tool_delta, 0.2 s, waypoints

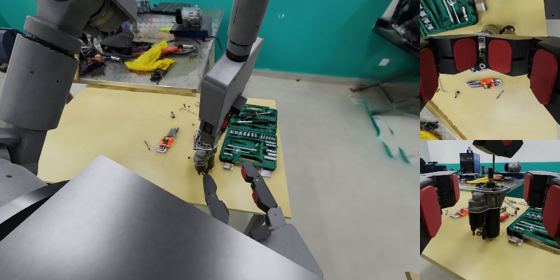R 48 467 260, -34 -3 94, 94 1 34, 106. L 17 429 381, -11 98 19, -53 11 -84, 2. Base. Head 29 50. Camera 674, 0 76 64, 100 0 0

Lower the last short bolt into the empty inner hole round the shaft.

R500500500500500500499 L502500505500500500498 B500500500 E500500
